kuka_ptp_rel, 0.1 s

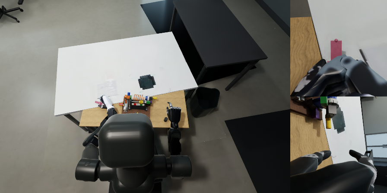R joints 3 -8 0 -30 -71 4 0, 408 -232 165, 84 33 -44, 49 -10 86, 34, tips -23 104 165, -24 158 181, -27 98 112, -46 102 113, -63 103 107. L joints -32 21 -37 11 133 6 -58, 516 306 20, 10 71 -70, 99 -12 2, 47, tips 47 102 159, 50 171 163, 42 111 103, 62 113 95, 77 117 89. Camera -27 -37 1125, 47 -3 -88, -4 -100 2

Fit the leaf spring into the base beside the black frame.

R: GRIP(39.1)
L: PTP_REL {A1 0.08, A2 -0.11, A3 0.02, A4 -0.09, A5 0.09, A6 -0.23, A7 -0.01}
L: GRIP(42.6)
